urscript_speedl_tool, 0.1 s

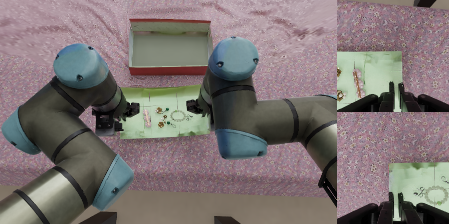R 107 611 175, 0 100 -1, -100 0 -4, 9. L -147 609 163, 0 100 -1, -100 0 -5, 8. Camera 683, -1 96 28, 100 1 0

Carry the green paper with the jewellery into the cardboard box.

speedl(in_tool([-0.066, -0.006, -0.142, 0.00, 0.00, 0.00]), a=5) # right
rq_move(255) # right
speedl(in_tool([-0.070, -0.003, -0.148, 0.00, 0.00, 0.00]), a=5) # left
rq_move(255) # left
